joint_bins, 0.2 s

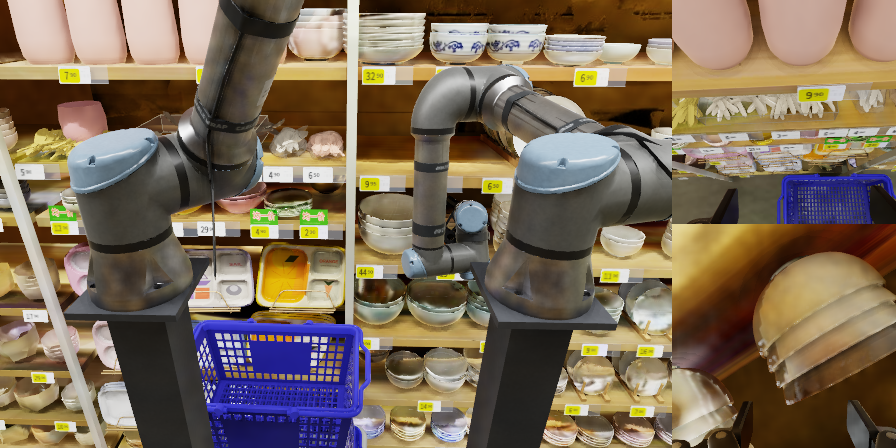R joints -74 -172 -104 73 64 221, 682 -375 -160, 91 -20 -35, 36 80 47, 66. L joints -45 -52 -109 -86 71 42, 371 363 440, 49 2 -87, -2 -100 -3, 88. Camera -575 -18 399, 90 3 -44, 3 -100 0

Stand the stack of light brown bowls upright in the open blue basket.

127 127 132 126 129 127 193 128 128 128 128 128 128 255
